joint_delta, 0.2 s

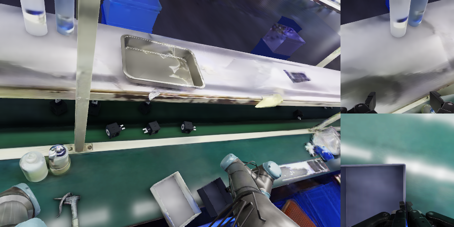R joints -123 -103 -116 -52 90 -247, 343 -682 73, -1 1 -100, 56 -83 -2, 5. L joints -45 -62 -84 -105 69 -137, 376 360 564, 47 -3 -88, -2 -100 3, 88. Camera -3 -12 949, 62 -26 -74, 6 -92 38

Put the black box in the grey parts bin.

R502544532425500503495 L500500500500500500501
